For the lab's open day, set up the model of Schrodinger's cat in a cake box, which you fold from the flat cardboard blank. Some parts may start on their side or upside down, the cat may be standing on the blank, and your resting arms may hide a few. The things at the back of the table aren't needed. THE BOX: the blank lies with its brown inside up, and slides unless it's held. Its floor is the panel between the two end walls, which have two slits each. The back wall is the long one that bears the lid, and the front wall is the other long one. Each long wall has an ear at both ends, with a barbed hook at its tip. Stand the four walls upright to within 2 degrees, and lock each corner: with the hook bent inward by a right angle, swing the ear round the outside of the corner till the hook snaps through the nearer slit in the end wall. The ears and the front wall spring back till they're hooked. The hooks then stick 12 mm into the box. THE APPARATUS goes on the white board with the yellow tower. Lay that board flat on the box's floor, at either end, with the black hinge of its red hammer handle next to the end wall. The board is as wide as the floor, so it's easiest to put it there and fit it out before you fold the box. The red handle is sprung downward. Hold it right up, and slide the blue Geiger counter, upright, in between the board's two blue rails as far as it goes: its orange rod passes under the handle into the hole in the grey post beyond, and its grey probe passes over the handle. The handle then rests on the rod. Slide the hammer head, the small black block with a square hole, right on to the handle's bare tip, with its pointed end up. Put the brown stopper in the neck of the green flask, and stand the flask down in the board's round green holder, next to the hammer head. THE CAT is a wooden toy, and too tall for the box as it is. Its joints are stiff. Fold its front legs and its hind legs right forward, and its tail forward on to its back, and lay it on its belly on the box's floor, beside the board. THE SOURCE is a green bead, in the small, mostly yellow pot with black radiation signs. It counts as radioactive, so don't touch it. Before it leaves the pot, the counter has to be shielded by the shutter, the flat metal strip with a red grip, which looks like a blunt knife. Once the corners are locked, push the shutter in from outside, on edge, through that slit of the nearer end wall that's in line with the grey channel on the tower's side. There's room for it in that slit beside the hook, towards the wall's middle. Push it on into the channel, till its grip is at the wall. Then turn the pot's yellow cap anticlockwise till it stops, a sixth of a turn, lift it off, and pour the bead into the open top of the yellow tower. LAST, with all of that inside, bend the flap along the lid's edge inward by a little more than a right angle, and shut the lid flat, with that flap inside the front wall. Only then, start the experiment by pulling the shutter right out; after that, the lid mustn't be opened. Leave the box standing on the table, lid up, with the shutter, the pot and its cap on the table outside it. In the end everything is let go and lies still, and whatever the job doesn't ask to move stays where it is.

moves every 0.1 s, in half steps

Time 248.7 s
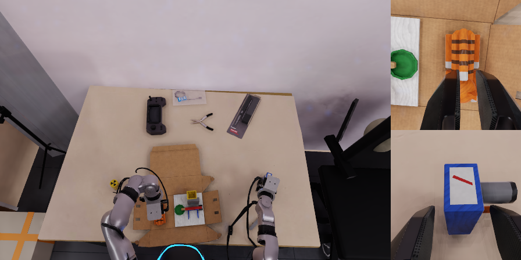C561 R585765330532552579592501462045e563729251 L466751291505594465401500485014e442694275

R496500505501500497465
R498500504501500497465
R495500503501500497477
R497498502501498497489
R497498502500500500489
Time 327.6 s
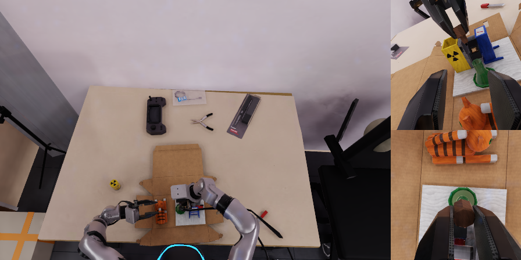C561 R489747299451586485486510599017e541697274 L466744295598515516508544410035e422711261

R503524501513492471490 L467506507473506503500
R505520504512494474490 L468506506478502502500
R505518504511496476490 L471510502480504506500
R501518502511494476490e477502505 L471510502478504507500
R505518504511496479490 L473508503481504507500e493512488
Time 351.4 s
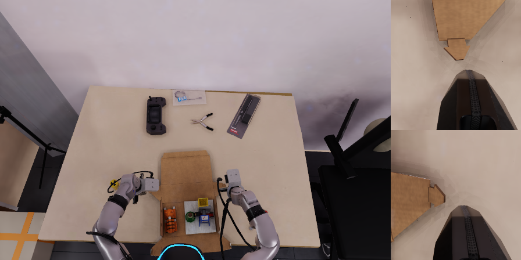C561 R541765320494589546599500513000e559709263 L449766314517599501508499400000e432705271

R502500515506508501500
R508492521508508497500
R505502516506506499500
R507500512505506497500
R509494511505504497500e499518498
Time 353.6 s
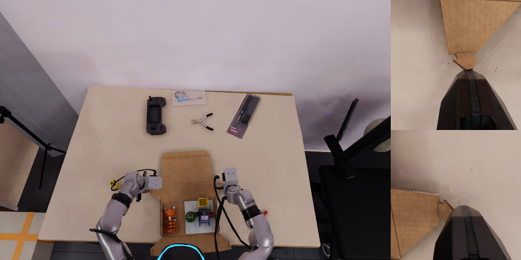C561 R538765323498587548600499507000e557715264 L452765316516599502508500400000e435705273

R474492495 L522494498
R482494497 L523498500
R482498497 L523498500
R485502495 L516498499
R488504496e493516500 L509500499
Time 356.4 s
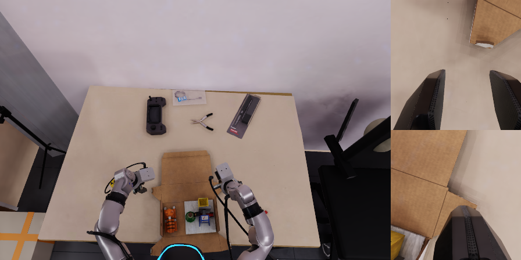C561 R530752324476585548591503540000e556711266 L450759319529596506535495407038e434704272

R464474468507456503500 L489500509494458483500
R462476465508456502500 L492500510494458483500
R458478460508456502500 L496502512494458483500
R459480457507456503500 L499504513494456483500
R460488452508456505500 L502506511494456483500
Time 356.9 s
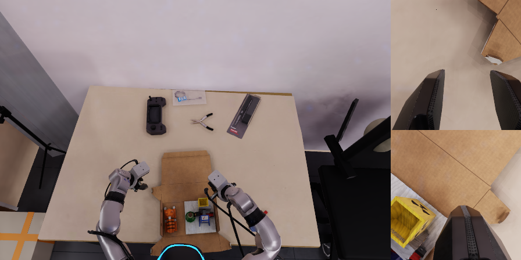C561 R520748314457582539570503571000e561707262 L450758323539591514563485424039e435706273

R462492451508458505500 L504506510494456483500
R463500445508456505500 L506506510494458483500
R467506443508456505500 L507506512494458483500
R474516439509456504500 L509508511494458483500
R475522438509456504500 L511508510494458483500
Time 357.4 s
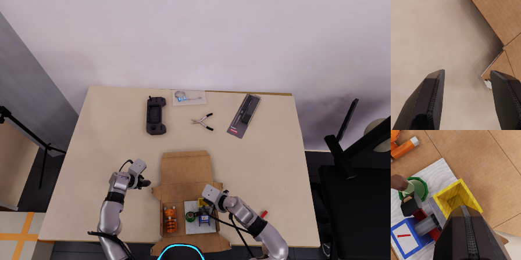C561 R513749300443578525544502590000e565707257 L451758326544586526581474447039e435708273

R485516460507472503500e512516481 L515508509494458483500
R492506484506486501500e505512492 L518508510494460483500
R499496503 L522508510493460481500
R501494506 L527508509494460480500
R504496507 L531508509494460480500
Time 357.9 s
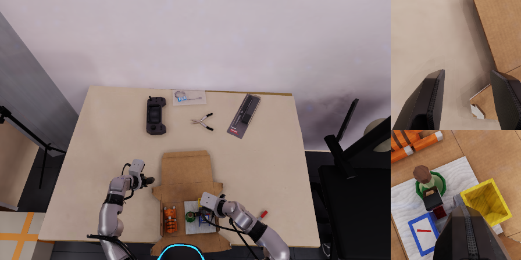C561 R511751296440577521534501594000e566709254 L455761329544581537589462476039e434712272

R504498507 L537506510496462479500
R503498505 L540502511497464480500
R502498503 L540502511498468482500e501554487
L534496509500474486500e507550489
L527492509503480489500
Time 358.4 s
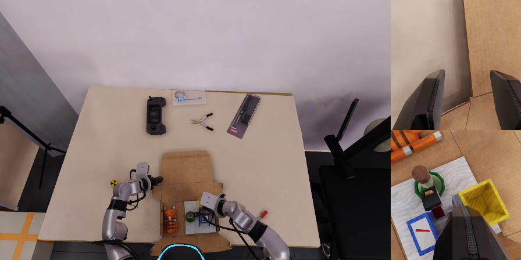C561 R511751297440577521534500594000e566709254 L463764330544578545587451500039e434721270

L509490511504482495500
L519496504500486493500
L518500503500488493500
L518500503500488493500e517534494
L518502503500488493500e519538493
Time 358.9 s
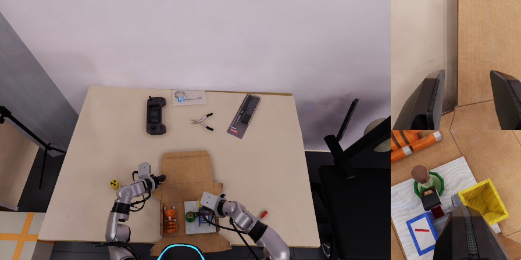C561 R511751297440577522534500594000e566709254 L467764331543576550584446510039e436726269

L510498501501494497500
L492496503504496502500
L494500499
L497500499
hold
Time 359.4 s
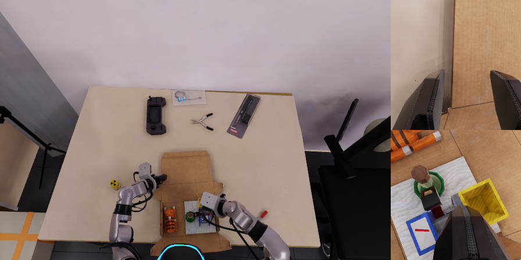C561 R511751297440577522534500594000e566709254 L467763332542575551583445513039e437729268

hold
hold
hold
hold
hold
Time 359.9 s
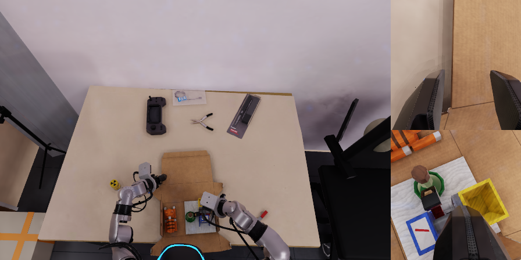C561 R511751297440577522534500594000e566709254 L467763332542575552583446512039e438729268

R502508499 L508512505
R504514500 L513522513
R506520499 L519528519
R508524497 L519528523501500502500
R505526497 L518498510510506501500
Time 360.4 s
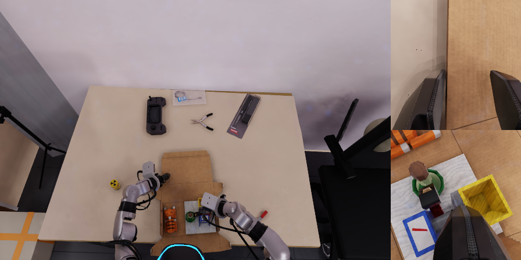C561 R511753297439577522534500594000e567710254 L470767334542574552583445511039e441728270

R505526497 L514470496518512498500
R504518500 L513444483523522488500
R503514498 L517436478523528476500
R505514497 L517436475523532469500e474504481
R504514495 L524438474523534465500e477504482
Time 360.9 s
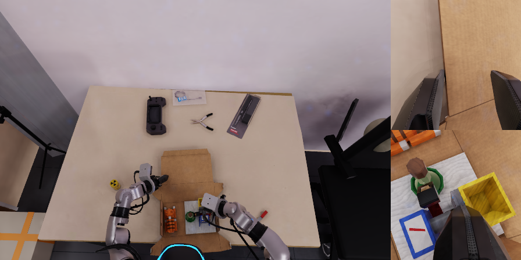C561 R512754297439576522534500594000e567711253 L470760331556562555578439491040e434729266

R504514495 L523444469525536465500
R504514495 L523448465526538470500
R505514497 L523450462529538470500
R505512497 L524454459529538475500
R504514495 L522458453531538481500
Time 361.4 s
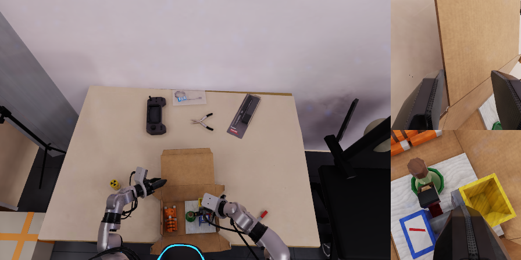C561 R512754297439576522534500594000e567711253 L470751325576541550562432462040e428729260

R504514495 L525460449534540486500
R504514495 L521464447536538494500
R504514495 L522466444538536497500
R502512496 L520468445538534497500
R504514495 L520470450537530496500
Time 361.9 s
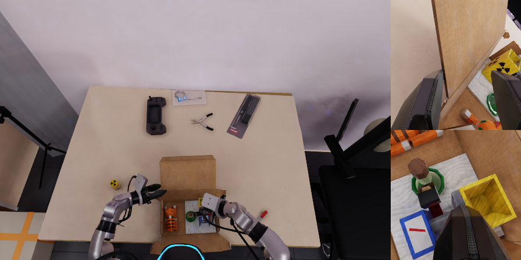C561 R512754297439576522534500594000e567711253 L472747314586531539550445433040e423729254

R504514495 L517472463529524494500
R502512496 L514474470527518495500
R502514496 L514478473523516495500
R502514496 L512478474521516496500
R504512495 L511480479517514494500
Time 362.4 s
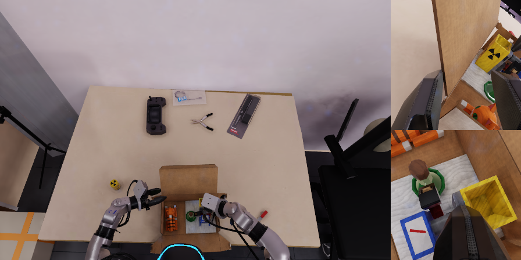C561 R512754297439576522534500594000e567711253 L473746309589528535545457422040e421729250

R504512495 L511480479517512494500
R502512496 L512480478517512494500
R504512495 L511480476518512496500
R504512495 L511480479516512495500
R502512496 L512480485510510494500
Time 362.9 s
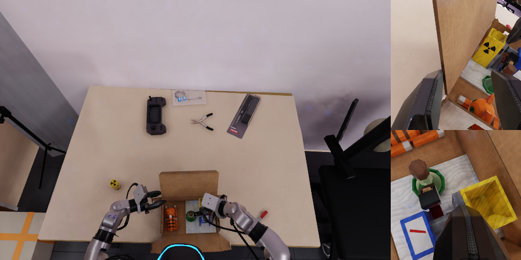C561 R512754297439576522534500594000e567711253 L473746306590526534542465416040e420730247

R504512495 L511480491507508493500
R504512495 L511482491505508492500
R504512495 L511482491505508492500
R504512495 L510482494505506492500
R502512496 L510482494505506492500
R502512496 L510482494505506492500
R504514495 L510484494505506492500
R504514495 L510482494505506492500
R502512496 L510482494505506492500
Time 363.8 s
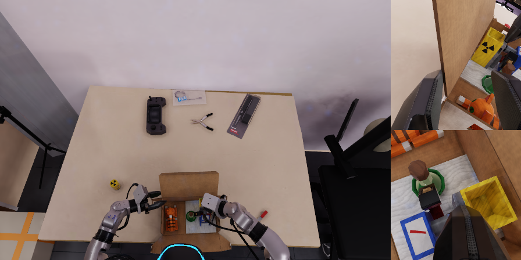C561 R512754297439576522534500594000e567711253 L473746306591526533541466415040e420729247

R503496498496504498500 L490484499502506492500
R504478500496506498500 L470484505502506492500
R525462506495508503500 L453474504506504501500
R545448515499506510500 L438468503507498515500
R532464510499502510500 L455472500506498513500
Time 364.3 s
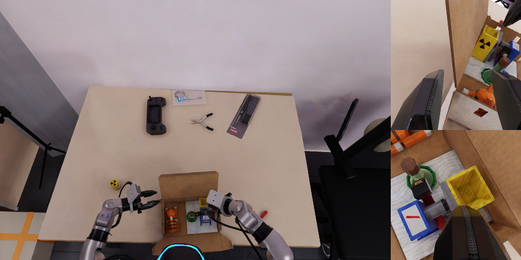C561 R518749299440576524539501592000e568708251 L466742305591528529538470412040e418725247

R537470522503498512500 L474482504505500516460
R547476527502496515500 L487492510504500518460
R563476536504500514500 L485496514506500525473
R564488542506498513500 L484514512505502527493
R566500546507496512500 L483524515506502529500
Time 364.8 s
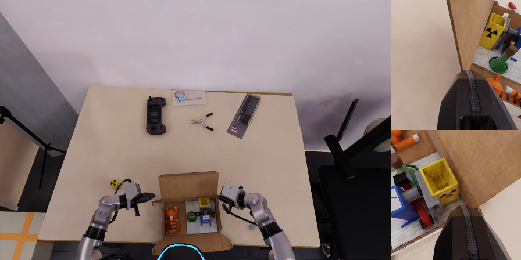C561 R528744305431569524537504593000e569708250 L464741306587540528538479410000e417721248

R564508545506496510500 L482528516506500529500
R553528535506496506500 L479536515506500529500
R540540527504494502500 L479540515507500526500
R533542522506492501500 L482540516508500524500
R527534514504494500500 L487530513504498518500
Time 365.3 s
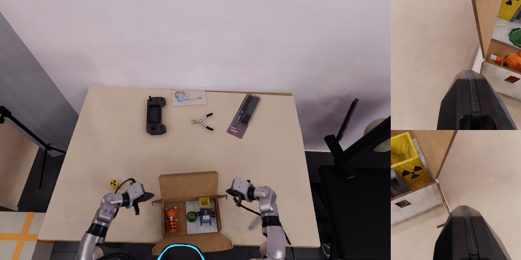C561 R536751313427564524533503594000e565714256 L462749308579555527538491408000e418721250

R514524508 L489526512505498516500
R499518503 L489526509504498514500
R490520499499496498500 L491524508505498511500
R490518499 L490518511504498510500
R493518500499496498500 L492516510505498508500
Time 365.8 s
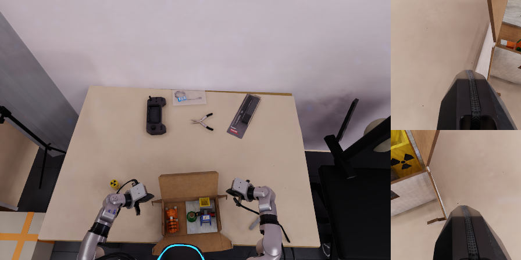C561 R536755313427564523531502595000e563717258 L461754308574562527537496407000e418721251

R491514501 L492516510503498508500
R493516500 L492516510504498507500
R493514500502496499500 L491516508503496508500
R494510499 L492508510503496505500
R499506498 L493504507
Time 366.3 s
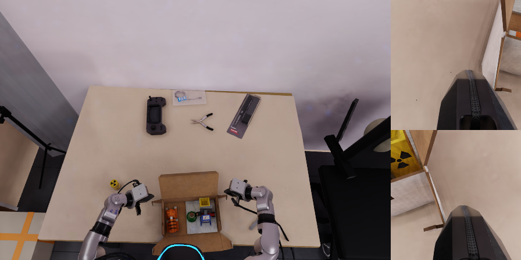C561 R535758314427564522530501596000e562718259 L460757309571565528537499407000e419722252

L494500506
L494498506
L494498506
L494498506
L494498506
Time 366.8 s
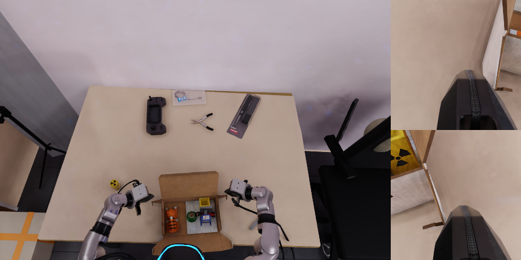C561 R535758314427565522530500596000e562718259 L460757309570565528538499407000e419722252

L496498505
L498498504
hold
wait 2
R500502488 L501500487
R499504475500496500500 L502502473500496500500
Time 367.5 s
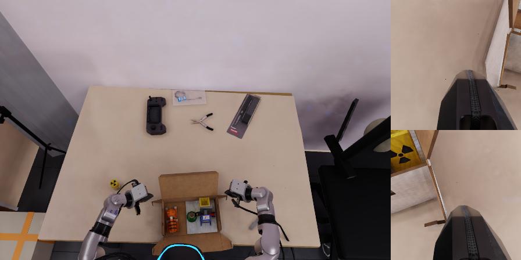C561 R536759312428566521529501596000e562718258 L459758308569566530539500408000e418722251

R496502467 L507500462
R493496469 L514494463
R486492471 L520490464
R482490471 L523492465
R476490473 L528492466
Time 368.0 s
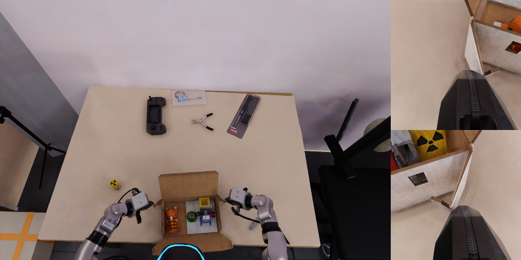C561 R535760305428567520528500596000e567717252 L460758302568566532541501409000e416720245

R474490476 L529494470
R477490486 L524496478
R480490491 L523498483
R481492496 L520500487
R481492496 L523500488
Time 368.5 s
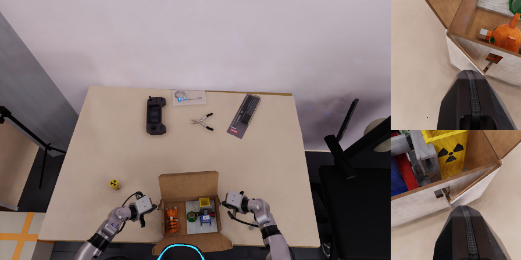C561 R531760302428566520527500596000e569715248 L465757298568566532541502409000e415719243

R483492496 L521500489
R485492498 L521500489
R482492497 L524500490
R480492498 L524502490
R483492499 L518502491
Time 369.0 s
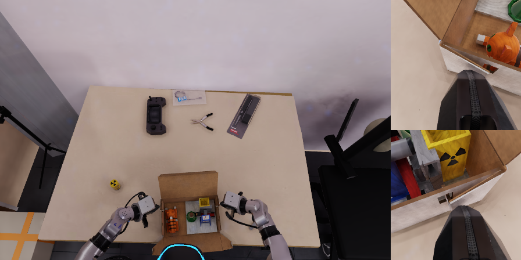C561 R529760301429567522529500596000e569715248 L467757298567566533543502410000e415720244

R485492498500498507500 L517500489497504495500
R490492499 L514500489497504495500
R490492499 L514498489497504495500
R491492501 L514498489497506495500
R491494501 L514498489497506495500
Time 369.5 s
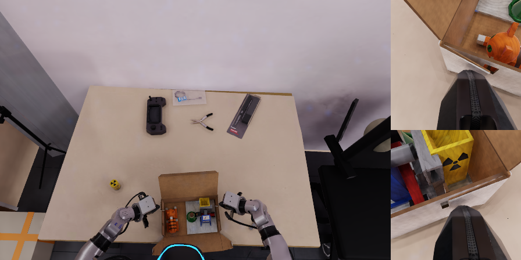C561 R528760301428566521529501596000e569715248 L467758298567566533542502409000e415720244

R493494500 L513498490499506494500
R496496500 L507500496
R494496501 L507500496
R496496500 L507500496
R496496500 L505500497
R517490501 L485496495
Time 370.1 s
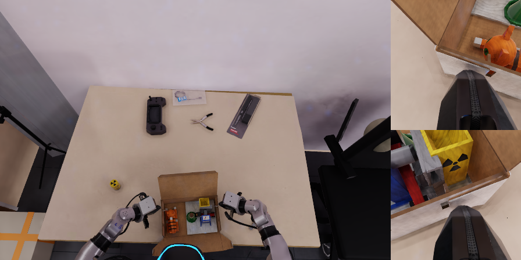C561 R528759301427566521529501596000e569714247 L468758297569565532541501409000e415719243

R540486501502500503500 L462494493
R566466480505512508500 L463472467503498493500
R583450460509526511500 L471450450509490492500
R563452442510526513540 L498442433513492487500
R528460440515520517540 L517440440521494485500
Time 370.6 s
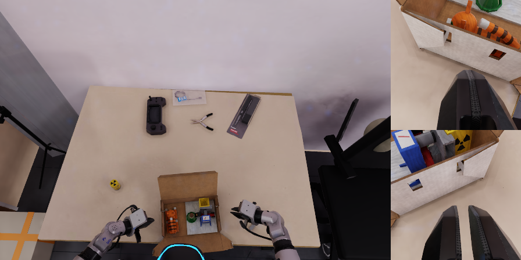C561 R540753291425559530537501593020e573706237 L463754283572561531543494410000e412711230

R515474437512518516535 L519446448522494486500
R511486434513518513515 L514464444521496492540
R506498430512516511500 L510484437518496496540
R506508426509516511500 L511500427514496496535
R509506450503512505500 L507504451507500500515
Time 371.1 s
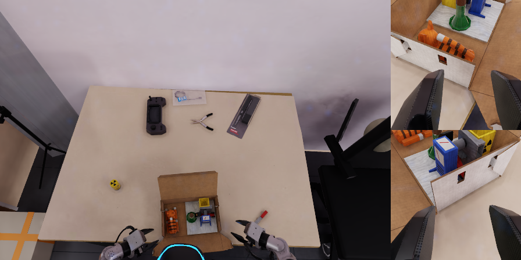C561 R540750277422546543548498588044e572695230 L467748269577549542548499412042e417712209

R507514446502512503500 L510512449506500501500
R504524431501512502500 L510520437504498500500
R502534409499514503500 L515526418503496493500e548474425
R503524432497508502500 L515518441e528474461
R496530434497506502500 L517522440501502494500
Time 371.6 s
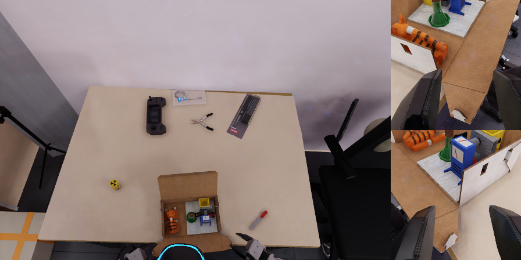C561 R539751266424538553557497582044e572697228 L469750258578544545549503413043e424710197

R495538428497510502500 L515528434502496492500
R486548410496512505500 L518538416501494490500
R480550416496510505500 L523548420500496488500
R476550428495506503500 L523552431500498488500
R479548440496504500500 L522550441497498488500
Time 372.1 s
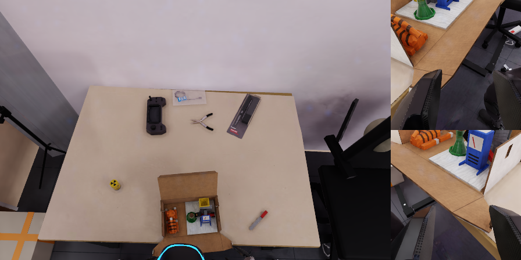C561 R535758256428529563566498575044e574707223 L472758246578535552554505416043e434713189

R485542450494502499500 L519542451496498490500
R485540457493502497500 L515538464496498490500
R487538464492500495500e495522470 L512534478495500492500
R488536465491500496500e494520471 L511532484493500493500
R491530470492498495500 L510528482491498494500
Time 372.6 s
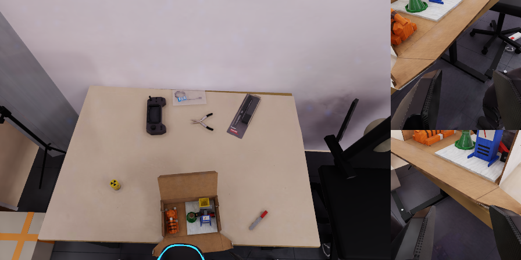C561 R532763253431525567569498572044e573714217 L473764244579529554556504417043e437720189

R492528472493498497500 L508524483492498495500
R489530467491498496500 L509524485492500495500
R490530466489498497500 L509522485494500494500
R490528466489498497500 L511522484492498495500
R494524468488498496500 L510516482491500496500
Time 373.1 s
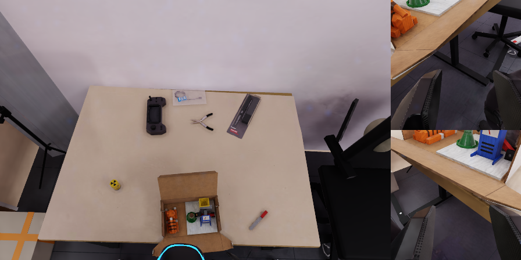C561 R529765252431523569570499571044e572717215 L473768244579526556557504418043e438724190

R495520470490496495500 L510512482492500498500
R498518471490494495500 L507508481492502498500
R498516471490496495500 L508506483492502498500
R498516471488496496500 L508506483492502498500
R498514471489496497500 L508506483492502498500
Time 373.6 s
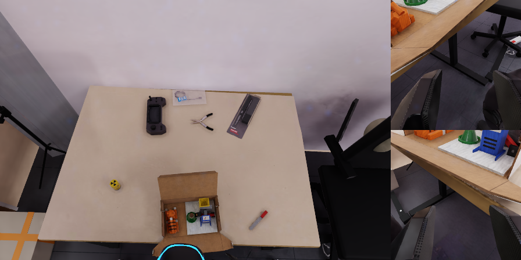C561 R529767251431525568570499571044e571718215 L474768243579526555557503418043e439724190

R498512478492496498500 L505506485492500498500
R499508484494498499500 L503504489
R499504491 L501502494
R500502496
hold
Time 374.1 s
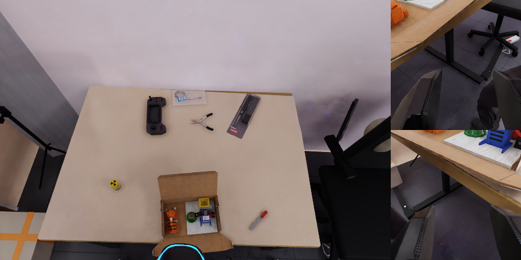C561 R529768248431527567569500572044e571718215 L475769242579528554556500417043e439724190

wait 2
R491500515 L506502517
R481502531 L514502534
R475502544 L517504546
R476504548 L519504549
R485492536501502502500 L513490539504498495500
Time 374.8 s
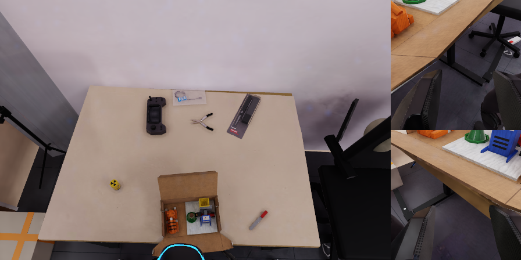C561 R525768254430527566568500573044e572718217 L477769249580528554556500417043e438727191

R494480528504502507500 L506474529506496491500
R499470524508502509500 L501464525510494489500
R499466529512502511500 L501460528510492486500
R500466531510502508500 L500462531510492489500
R498468532507502507500 L500462533508490490500
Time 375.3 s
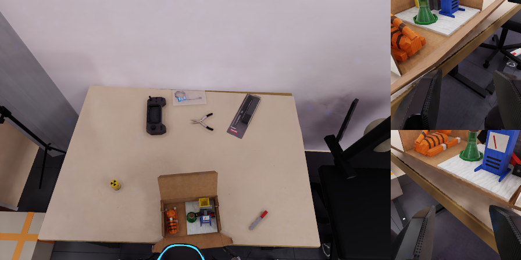C561 R524763258428520567568501573044e572717219 L478764253579521557559499419043e438728192

R500472533505502504500 L498466539506490494500
R499474536 L495470541505488497500
R503480536 L490474537501486502500
R505482535499502498500 L485478533497484507500
R520486525492502491500 L475484520491478513500
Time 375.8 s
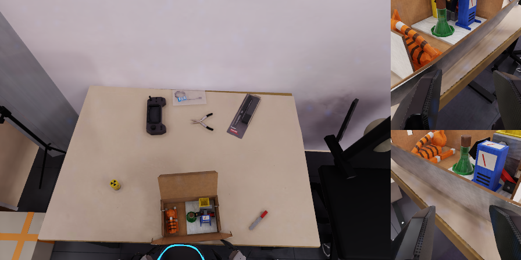C561 R524759263428519566568500574044e573715222 L477759259575521563565499424043e438727192

R530490514486502485500 L470488509488478515500
R531492509486504485500 L471492502488480515500
R525494506488504489500 L476492503490484514500
R521494503489504490500 L480494503493488511500
R519496504490502492500 L483494503495490510500
